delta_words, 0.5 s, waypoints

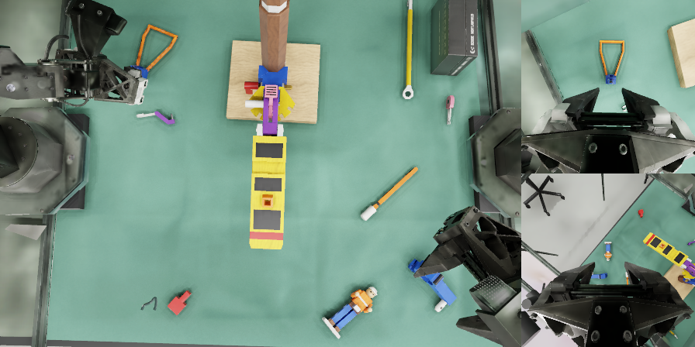R 201 514 -59, -44 82 -35, -62 0 78, 69. L -274 732 320, 18 87 45, 93 1 -38, 49. Camera 795, -3 98 17, 100 3 0

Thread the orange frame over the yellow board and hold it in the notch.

R down 1 tipaway 0 open 1 L right 6 down 26 away 13 cw 1
